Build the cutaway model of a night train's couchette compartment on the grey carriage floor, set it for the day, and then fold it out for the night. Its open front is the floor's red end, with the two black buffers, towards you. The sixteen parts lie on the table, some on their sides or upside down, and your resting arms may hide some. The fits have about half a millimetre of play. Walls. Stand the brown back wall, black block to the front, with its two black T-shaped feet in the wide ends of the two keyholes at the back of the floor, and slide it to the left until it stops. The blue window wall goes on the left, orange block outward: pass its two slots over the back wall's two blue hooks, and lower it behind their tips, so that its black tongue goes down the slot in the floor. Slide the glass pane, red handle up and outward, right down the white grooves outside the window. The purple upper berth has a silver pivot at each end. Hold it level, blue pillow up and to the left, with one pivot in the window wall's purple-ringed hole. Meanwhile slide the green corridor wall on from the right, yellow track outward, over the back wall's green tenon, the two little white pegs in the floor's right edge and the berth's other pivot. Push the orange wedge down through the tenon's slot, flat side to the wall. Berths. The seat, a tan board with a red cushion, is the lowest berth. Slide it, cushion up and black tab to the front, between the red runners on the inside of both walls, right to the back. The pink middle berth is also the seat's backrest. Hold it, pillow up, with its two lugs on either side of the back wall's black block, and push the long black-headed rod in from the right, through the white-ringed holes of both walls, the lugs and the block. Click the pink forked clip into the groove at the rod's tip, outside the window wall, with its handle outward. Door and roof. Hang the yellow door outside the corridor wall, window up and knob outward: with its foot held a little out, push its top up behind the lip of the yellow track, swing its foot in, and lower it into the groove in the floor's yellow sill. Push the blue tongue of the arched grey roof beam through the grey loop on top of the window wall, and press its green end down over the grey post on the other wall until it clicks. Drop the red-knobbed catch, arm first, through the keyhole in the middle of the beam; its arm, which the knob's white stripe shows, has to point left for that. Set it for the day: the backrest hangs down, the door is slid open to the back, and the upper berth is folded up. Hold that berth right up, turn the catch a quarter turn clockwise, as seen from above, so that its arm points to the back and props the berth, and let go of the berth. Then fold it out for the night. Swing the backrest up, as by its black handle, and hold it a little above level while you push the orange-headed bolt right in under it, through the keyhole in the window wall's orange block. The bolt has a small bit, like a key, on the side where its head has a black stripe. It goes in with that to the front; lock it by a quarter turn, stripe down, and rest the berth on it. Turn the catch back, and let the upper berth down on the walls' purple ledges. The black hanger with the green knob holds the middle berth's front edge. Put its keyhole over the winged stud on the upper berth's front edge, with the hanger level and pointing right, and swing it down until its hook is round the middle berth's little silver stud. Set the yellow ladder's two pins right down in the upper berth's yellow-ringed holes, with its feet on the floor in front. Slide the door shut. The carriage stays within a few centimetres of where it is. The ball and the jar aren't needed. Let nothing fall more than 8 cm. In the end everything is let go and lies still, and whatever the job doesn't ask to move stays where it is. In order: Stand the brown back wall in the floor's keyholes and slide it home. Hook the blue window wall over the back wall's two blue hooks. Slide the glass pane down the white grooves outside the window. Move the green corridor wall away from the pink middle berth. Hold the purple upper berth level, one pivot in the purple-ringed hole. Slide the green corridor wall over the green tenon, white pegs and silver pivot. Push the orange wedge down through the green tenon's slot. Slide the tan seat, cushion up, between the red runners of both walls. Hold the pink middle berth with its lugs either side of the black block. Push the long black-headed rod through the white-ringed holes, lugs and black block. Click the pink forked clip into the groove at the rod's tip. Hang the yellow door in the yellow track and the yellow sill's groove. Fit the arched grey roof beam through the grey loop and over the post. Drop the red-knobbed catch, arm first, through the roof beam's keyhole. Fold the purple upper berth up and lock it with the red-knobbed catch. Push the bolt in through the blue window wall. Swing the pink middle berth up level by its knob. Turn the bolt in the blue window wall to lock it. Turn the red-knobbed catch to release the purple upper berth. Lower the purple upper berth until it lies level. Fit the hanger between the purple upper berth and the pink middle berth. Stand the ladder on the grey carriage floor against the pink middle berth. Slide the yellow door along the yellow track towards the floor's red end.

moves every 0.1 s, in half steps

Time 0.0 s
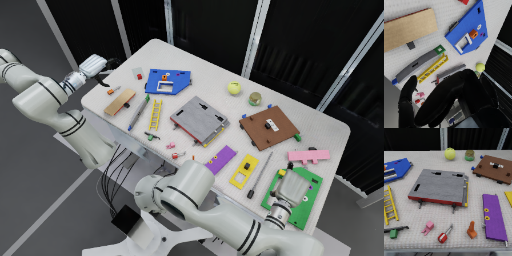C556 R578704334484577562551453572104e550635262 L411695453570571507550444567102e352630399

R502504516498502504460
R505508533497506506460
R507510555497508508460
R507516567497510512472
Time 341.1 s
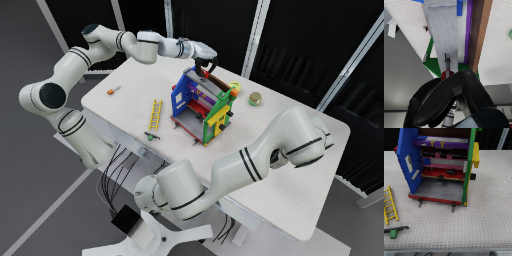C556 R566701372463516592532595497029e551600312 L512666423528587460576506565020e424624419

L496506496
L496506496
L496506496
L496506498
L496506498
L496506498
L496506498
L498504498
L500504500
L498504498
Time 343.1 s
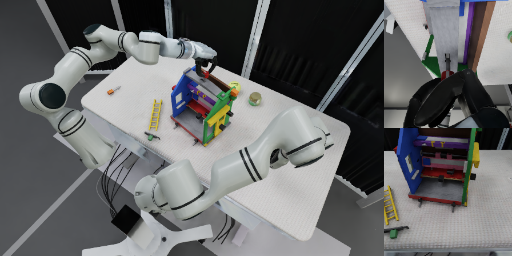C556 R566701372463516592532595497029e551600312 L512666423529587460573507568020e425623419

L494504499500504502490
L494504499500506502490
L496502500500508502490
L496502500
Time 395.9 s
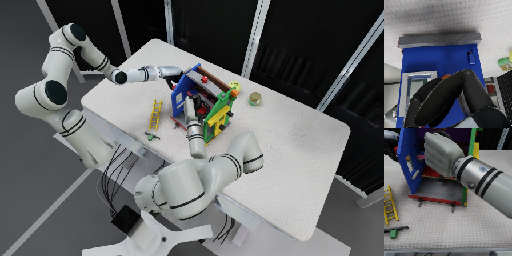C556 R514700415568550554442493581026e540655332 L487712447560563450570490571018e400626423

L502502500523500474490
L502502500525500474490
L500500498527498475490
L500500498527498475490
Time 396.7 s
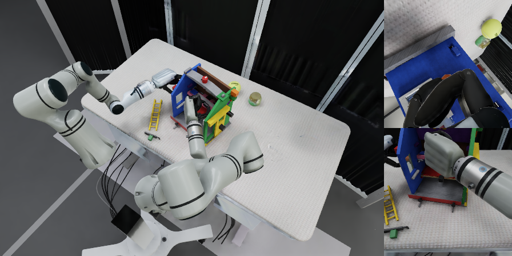C556 R514700415568550554442493581026e540655332 L487712448581551472557442558018e397658413

L500500498527500475490
L500502498518498482490
L500502498511498491490
hold
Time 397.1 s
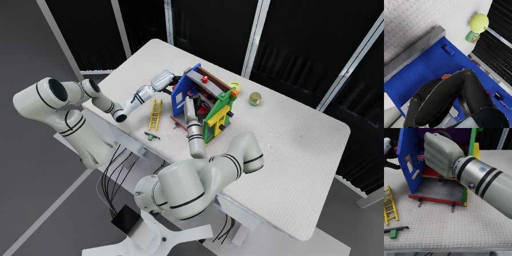C556 R514700415568550554442493581026e540655332 L487712448586545477550430551018e401668405

hold
hold
hold
L500500500500500500520
L500500500500500500520
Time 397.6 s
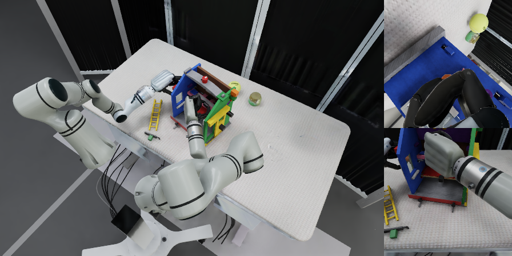C556 R514700415568550554442493581026e540655332 L487712448586545477550430551022e402669405

L500500500500500500515
hold
hold
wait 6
R498504500
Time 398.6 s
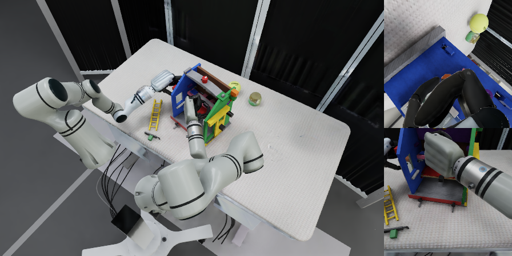C556 R514700415568550554442493581026e540655332 L487712448586545477550430551027e402669405

R496510498
R496510498
R496510498
R496508498
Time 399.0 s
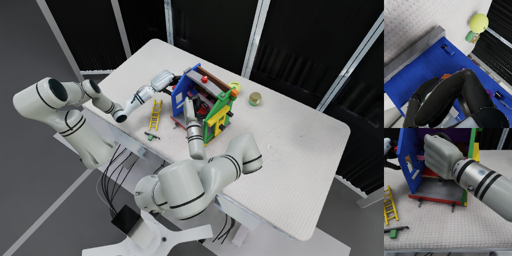C556 R514701415568549554442493581026e540656332 L487712448586545477550430551027e402669405

R498506498
R498504498
R498504498
R498504498
R498504498
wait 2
R500502500500500500520
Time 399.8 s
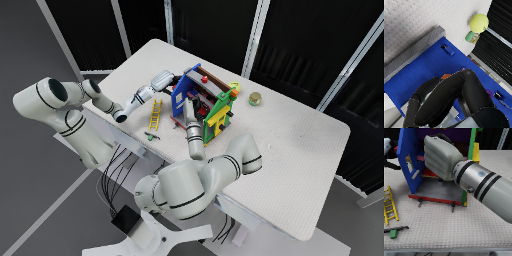C556 R514702414568550554442493581026e539656332 L487712448586545477550430551027e402669405

R500500500500500500520
R500500500500500500515
R502498500500500500505
hold
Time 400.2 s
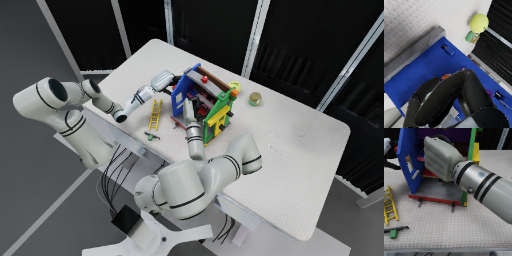C556 R514702414568550554441493581033e539656332 L487712448586545477550430551027e401668406

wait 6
L498500500493500507508
L498500498484500515508
L498498504478500522505
L497496506476500524500
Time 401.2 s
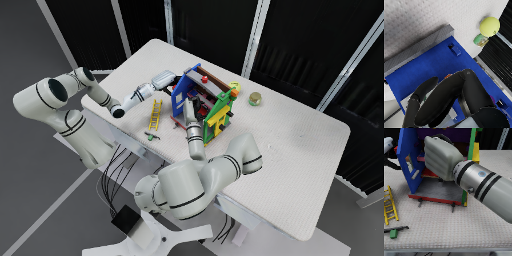C556 R514702414568550554442493581033e540656332 L487713447581552471557443559031e397658413

L497494508476500524500
L497496506475500526500
L498496504473500525500
L498496504473500525500
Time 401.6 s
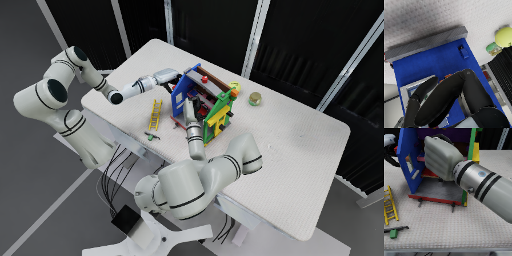C556 R514702414568550554442493581033e540656332 L487713447571559461566466568032e395642420

L497496506475500526500
L500496504475500526500
L502496502475500526500
L502496502476500524500
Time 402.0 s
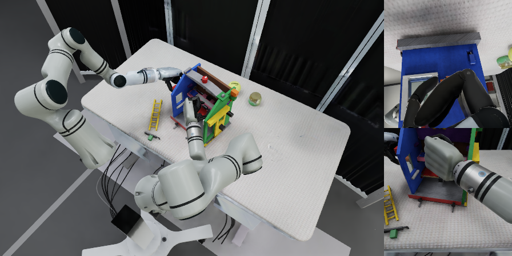C556 R514702414568550554442493581033e540656332 L486713447559562449569492572032e398627423

L500496502484500517500
L500496502491500509500
L498500502495500506500
hold
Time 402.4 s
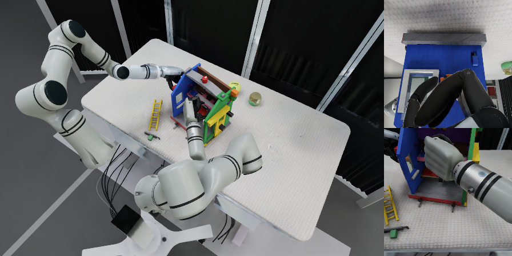C556 R514702414568550554442493581033e540656332 L487712447555563445570501572032e401621423

L500500504502500500465
L500500502502500500465
L500500502500500500487
L500500502500500500487
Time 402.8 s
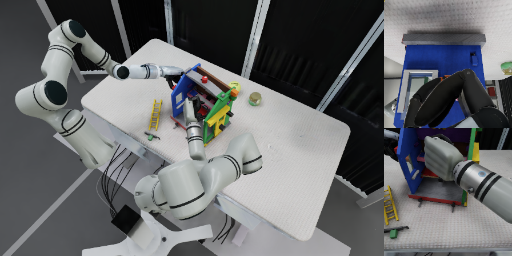C556 R514702414568550554442493581033e540656332 L486712447555563445570501572018e401621423

L500500502500500500487
hold
hold
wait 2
L500500500509500493490
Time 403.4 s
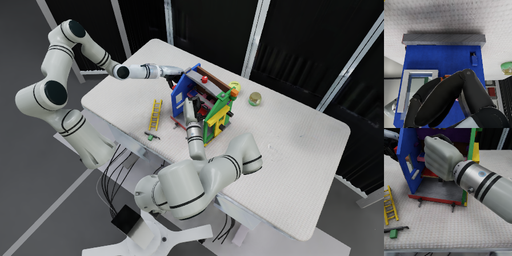C556 R514702414568550554442493581033e540656332 L486712447556563446570499571018e400623423

L500500500518500484490
L500500498522500476490
L502500498525500474490
L502500500525498474490
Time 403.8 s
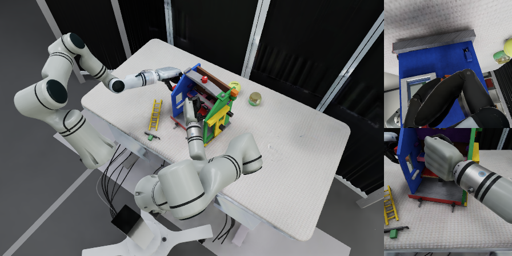C556 R514702414568550554442493581033e540656332 L487712447565562456568477569018e396635422

L502500500525498474490
L500498498527500473490
L500498498527500473490
L500500498527500473490
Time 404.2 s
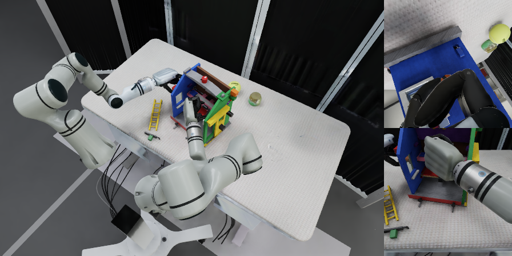C556 R514702414568550554442493581033e540656332 L487712447576556467562452563018e395651416

L502500498525500472490
L500500496527500473490
L500500496527498475490
L500500496518498482490
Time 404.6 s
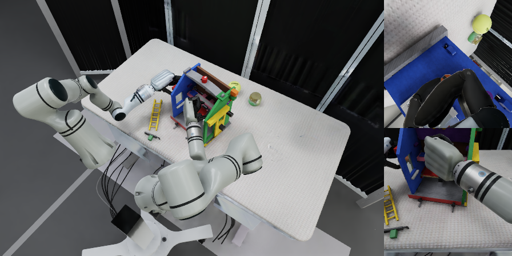C556 R514702414568550554442493581033e540656332 L487712448586546476551432552018e399667407

L502500496509500489490
hold
hold
hold
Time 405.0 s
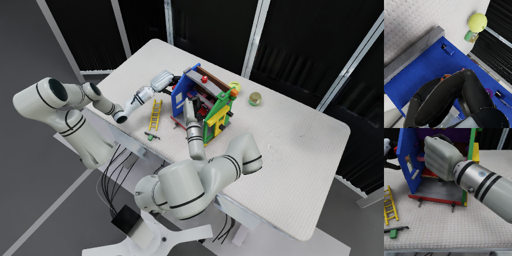C556 R514702414568550554442493581033e540656332 L487712448587544478549429550018e402671403

hold
L500500498500500500520
L500500498500500500520
L500500498500500500515
L500500500500500500505
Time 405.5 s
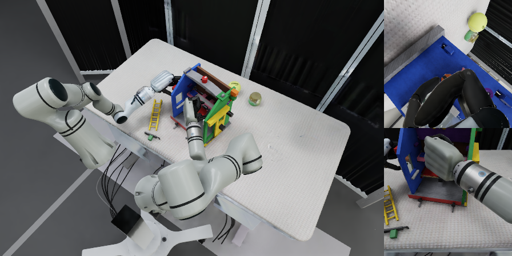C556 R514702414568550554442493581033e540656332 L487712447587543478548429551026e402670403

hold
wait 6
R498490498 L494494497
R496480498 L488488497
R492460495500500502500 L477478494
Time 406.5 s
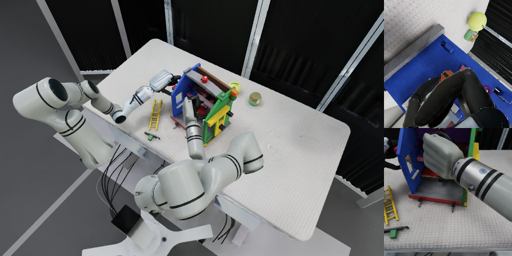C556 R513699414568551553441493581034e541654332 L485710447587544478548429551027e399668405

R489446493497502506500 L469472491498500500500
R480440500491502513500 L474468497488502495500
R476440504484500520500 L482468502481502492500
R471440507479500526496 L491472507473502491540
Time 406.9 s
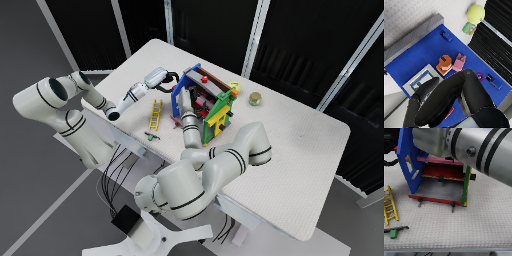C556 R508688413561563548443493582034e544643334 L481704446589537472546432557036e393662410

R471442509477504528500 L497472510467502489540
R477442510481508528500 L498470504467502489540
R481440508483512526500 L496468496465504486536
R491440507485520525500 L487464471465508488524
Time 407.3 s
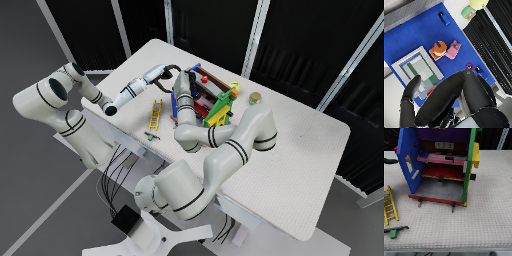C556 R504676415549580534450494586034e543629338 L480698445590521462543445571092e388655413

R495440508488524523500 L479460448467512493509
R503452506490524515500 L476460439470514495500
R505462507493522509500 L476466441474514495500
R509468507495522508500 L479470446476512496500
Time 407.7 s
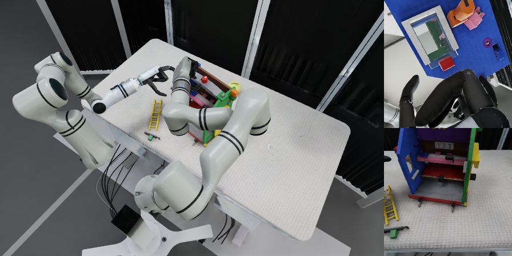C556 R504667416545587521466495594034e537620343 L476690433587507451547458578095e381646415

R509472511497524506500 L486474442476510496500
R509476513497528506500 L488474437474510495500
R503484510498524504500 L492478443478510496500
R499488510498524504500 L508486444478508496500
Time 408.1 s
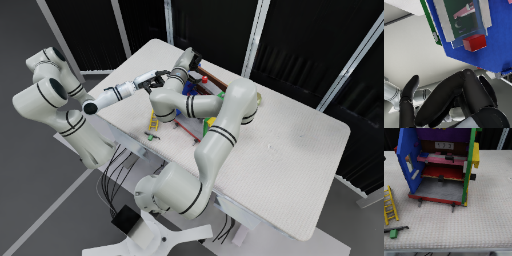C556 R506662419544589512483495599034e529617349 L474685421583495445551469580095e378642415

R499490512497526506500 L520494438477504494500
R497490512498524504500 L524498438477504494500
R499492512496524504500e450488521 L530500439477502492500
R499492512495526506500 L538502438477502492500
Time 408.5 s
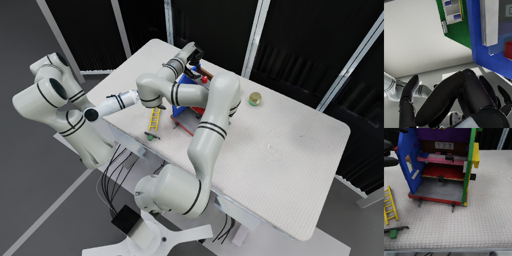C556 R506660422542591502502497600034e520616353 L479685409582483445552480583095e379648414

R497490512497526506500 L540500438475502491500
R499496512498526504500 L547512450471498491500
R501500512496528504500 L558522460465496488500
R506516505496520504500 L560534486465494488500
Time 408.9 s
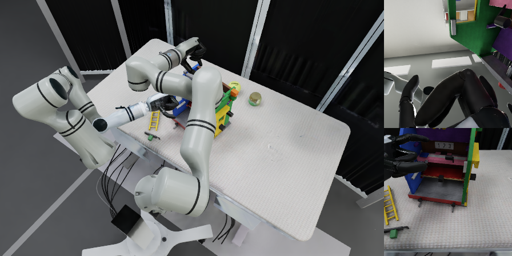C556 R506659424538592493521499598034e510616357 L489688401581466452549494587095e385659410

R508530499498510502500 L558540508467492491500
R512528497500506500500 L541532512478492496500
R514520497 L543530510477494494500
R512518499 L546534519473492491500
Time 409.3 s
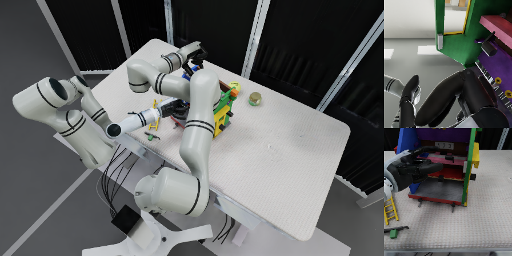C556 R508664424537593491524499597034e509618357 L498695404581454465544509589095e393667406

R508518497 L543534514479494494500
R504510498 L537520512480494494500
R502504500 L535510514480494496500
L529504511484496496500
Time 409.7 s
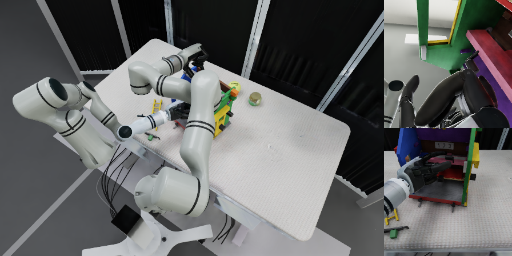C556 R508665424537592491524500597034e510619357 L505699408581447475541520589095e398670403

L517492508492498497500
L508486505
L506482505e511486515
L504484504498500500500e511484515
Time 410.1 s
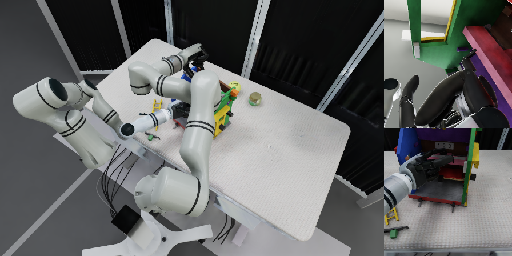C556 R508665424537592491524500597034e510619357 L507697409581445477540522589095e400669404

L502486502
L502492502
L502490504
L502486502
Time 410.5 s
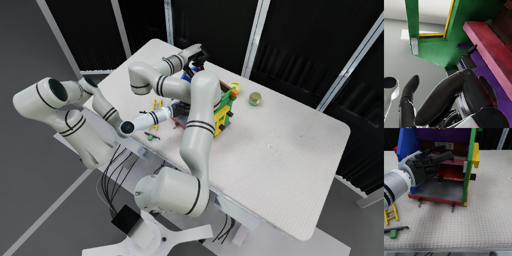C556 R508665424537592491524500597034e510619357 L507695410581445477540522589095e400668406

L502488500
L502494500
hold
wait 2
R506510499
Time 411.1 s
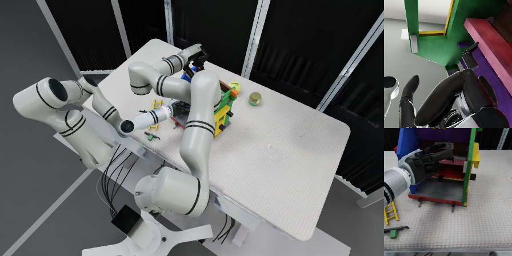C556 R509666424537592491524499597034e510620357 L507694410581445477540522589095e400667406

R508520497
R506518497
R504514498
R504512498
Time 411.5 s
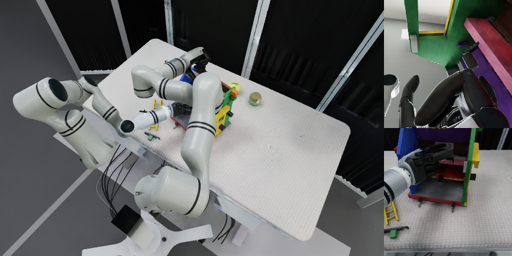C556 R510669424537592491525500597034e511621357 L508694410580445477540522589095e400667406

R502514498
R502514498
R502514498
R502510498
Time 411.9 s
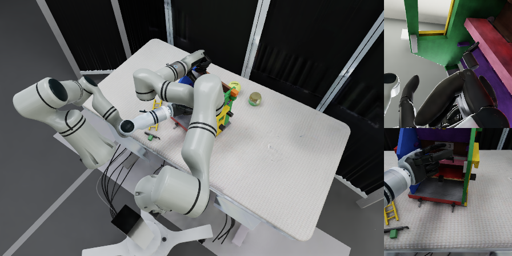C556 R511672423537592491525500597034e512623357 L508694410580445477540522589095e400667406

R500506500
R500504500
hold
hold
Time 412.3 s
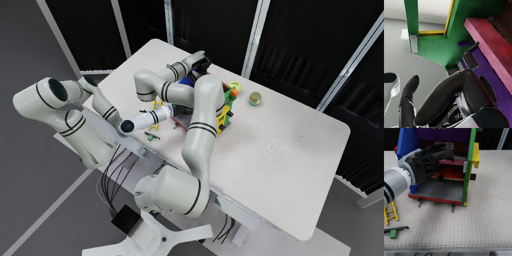C556 R512672423537592491525500597034e512623357 L508694410580445477540522589095e400667406

R498500500500500502467
R498500500500500502467
R498500500500500500485
R498500500500500500485
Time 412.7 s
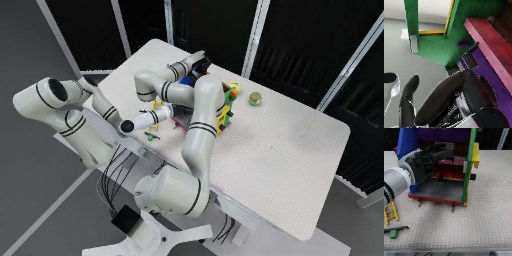C556 R511672423537592491525500597020e512623357 L508694410580445477540522589095e400667406

R498500500500500500485
hold
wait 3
L500488504
L501474508
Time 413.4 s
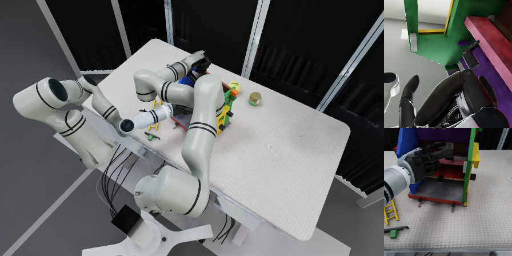C556 R511672423537592491524500597020e512623357 L508692410581445477540522589095e400666407

L503464512
L503460512
L505474513
L507488511
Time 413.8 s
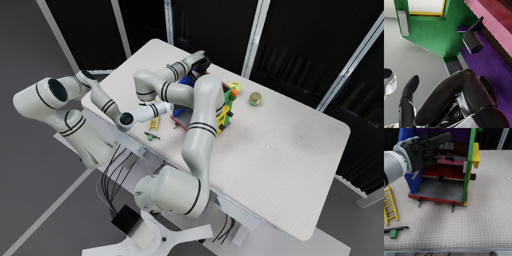C556 R511672423537592491525500597020e512623357 L509686413580445477540522589095e400663410

L509496509
L509496511
L507498509
L504500504
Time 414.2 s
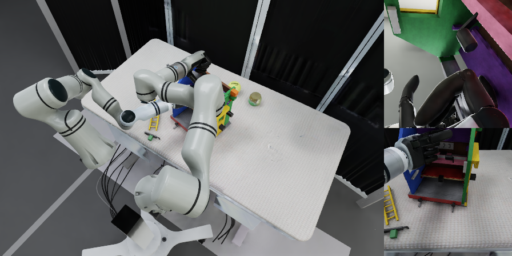C556 R511672423537592491525500597020e512623357 L510685414580445477540522589096e400662411

hold
hold
hold
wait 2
R500500500500488500490
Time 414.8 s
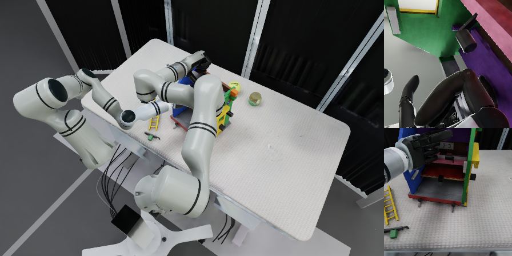C556 R511672423537592492523500597020e513623357 L510685414580445477540522589096e400662411

R500500500500478500490
R502500500500470500490
R502500500500464500490
R502500500500464500490
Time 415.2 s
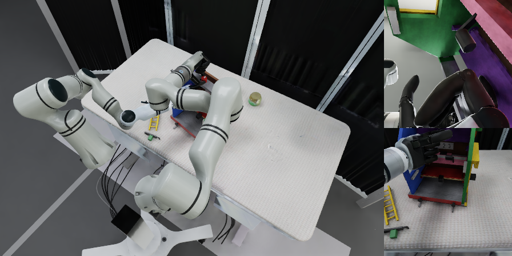C556 R511672423538592500501499600020e525621352 L510685414580445477540522589096e400662411

R502500500500464500490
R502500500500462500490
R502500500500464500490
R502500500500464500490
